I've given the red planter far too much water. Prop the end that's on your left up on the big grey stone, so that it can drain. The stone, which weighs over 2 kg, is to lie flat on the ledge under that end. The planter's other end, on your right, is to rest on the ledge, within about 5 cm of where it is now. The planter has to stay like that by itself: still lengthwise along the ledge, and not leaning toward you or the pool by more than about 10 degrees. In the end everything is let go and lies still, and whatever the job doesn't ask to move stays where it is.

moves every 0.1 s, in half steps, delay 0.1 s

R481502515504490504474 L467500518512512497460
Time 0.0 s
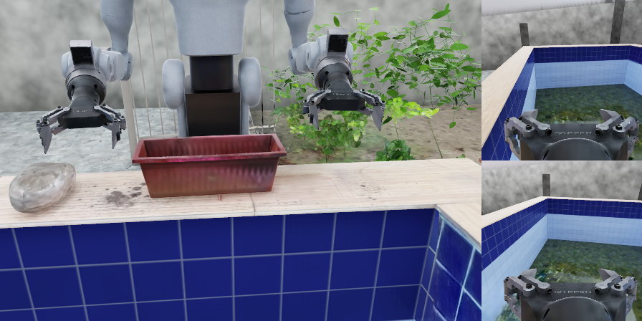C522 R432560397522531408403498476099e398546556 L543555406493529405400501508097e555546567

R462504530508480508475 L436498537524524493460
R436504541509472514482e381452512 L412484546528532491460e646458467
R432506547509468516495e369436512 L403480549532534492473e769384411
R422508546509468518500 L403486553535538488485
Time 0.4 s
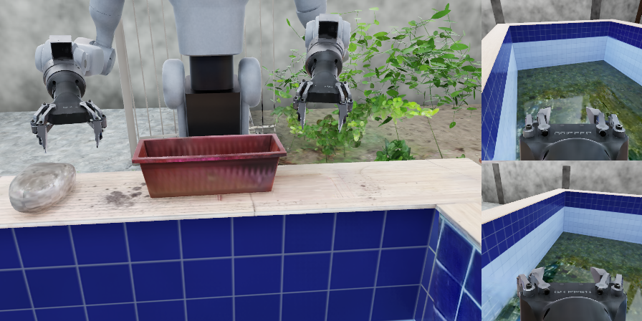C522 R424560405537538415410493458078e384540557 L528553413478546414403500525052e574536558

R423512550511466517500 L397498565541540486494e721304321
R422510548511468517500 L400504571543542482500e658296304
R422512548513468517500 L406504573543542480500e594310308
R423514550513466517500 L414502570541540482500e543320316
